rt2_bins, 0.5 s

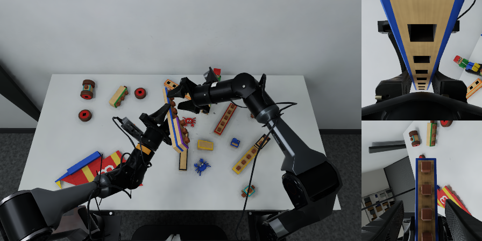R 352 22 277, 16 81 -57, -21 -53 -82, 53. L 315 43 270, 87 -48 5, -24 -51 -83, 31. Camera -4 14 884, 42 -1 -91, 1 -100 1

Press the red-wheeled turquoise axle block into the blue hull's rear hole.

0 130 139 121 128 128 127 122 128 128 128 128 128 128 214
